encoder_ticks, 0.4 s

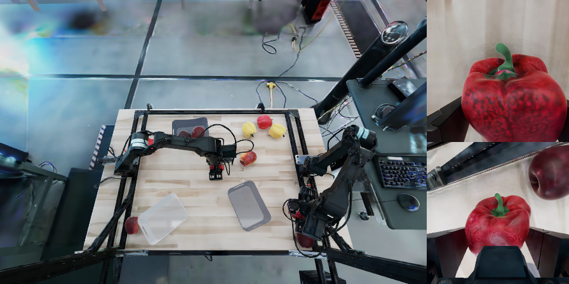R joints 61 83 53 -60 -1 80, -203 -355 87, -1 0 -100, -95 31 1, 61. L joints 2 127 101 -56 -1 0, 19 3 58, 1 -14 -99, -100 -5 0, 58. Camera -254 15 932, 42 0 -91, 0 -100 -1
2742,2995,2651,1364,2041,2959,61,2072,3496,3198,1407,2042,2046,58

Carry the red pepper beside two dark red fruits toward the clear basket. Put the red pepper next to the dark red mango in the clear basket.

2451,3024,2796,1246,2050,2623,21,1934,3330,3054,1350,1981,2015,17
